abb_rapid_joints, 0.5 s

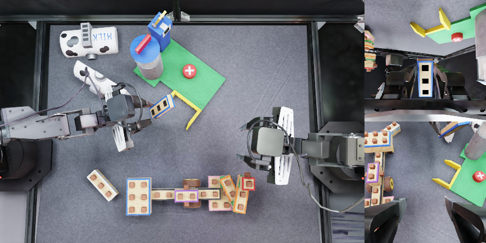R joints -2 -35 43 -8 37 7, 31 -143 215, 9 66 -75, 99 -10 4, 53. L joints 14 -12 48 5 -3 -7, 110 65 149, 20 -81 -55, 96 27 -5, 31. Camera 2 -9 844, 12 0 -99, 0 -100 0
T_ROB_R: MoveAbsJ [-1.7,-35.2,43.5,-7.8,37.2,6.9], vmax, fine, tool0;
T_ROB_R: g_MoveTo 52.7;
T_ROB_L: MoveAbsJ [13.8,-11.5,47.9,4.7,-3.3,-7.4], vmax, fine, tool0;
T_ROB_L: g_MoveTo 30.9;

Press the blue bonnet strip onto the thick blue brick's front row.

T_ROB_R: MoveAbsJ [-7.2,-23.0,57.7,-15.5,-22.0,11.8], vmax, fine, tool0;
T_ROB_R: g_MoveTo 53.6;
T_ROB_L: MoveAbsJ [8.0,7.9,53.8,6.8,-62.8,-3.9], vmax, fine, tool0;
T_ROB_L: g_MoveTo 0.0;
